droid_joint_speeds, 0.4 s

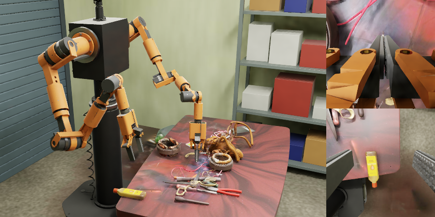R joints 122 -65 -83 -117 29 135 9, 370 -417 226, 25 -2 -97, -6 -100 0, 73. L joints -126 -110 147 -48 -23 76 21, 519 -5 39, 4 -14 -99, -97 -25 0, 1. Camera 938 -1681 939, -32 88 -34, 94 34 0

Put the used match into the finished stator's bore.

[0.00, 0.00, 0.00, 0.00, 0.00, 0.00, 0.00, 0.00, -0.22, 0.00, -0.26, -0.05, -0.04, -0.34, -0.49, 1.00]
